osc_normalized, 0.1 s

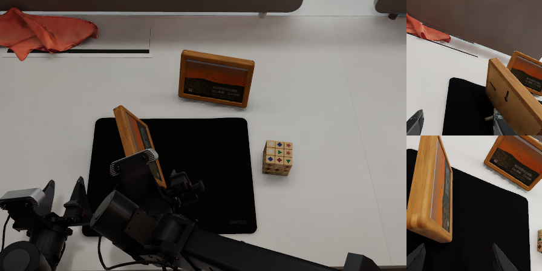R 318 30 144, 81 -1 -58, 22 -92 32, 59. L 320 208 122, 99 -11 -9, -7 -92 38, 62. Camera 3 -23 857, 50 -4 -87, -2 -100 3

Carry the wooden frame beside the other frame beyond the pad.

[-0.006, -0.098, -0.005, 0.027, -0.001, 0.015, -0.36, -0.009, -0.071, -0.012, 0.002, 0.001, 0.024, -0.42]
